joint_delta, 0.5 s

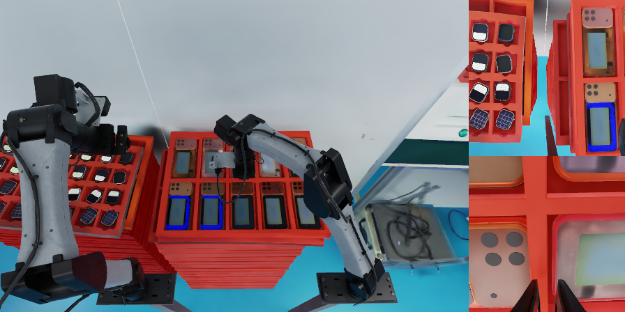R joints 44 133 119 -75 1 -46, 331 6 71, 2 0 -100, 100 0 2, 13. L joints 12 78 99 -83 7 11, 285 350 314, 49 -2 -87, -2 -100 2, 98. Camera -120 39 873, 55 -1 -84, -1 -100 0

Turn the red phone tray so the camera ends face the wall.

R500346402430498500532
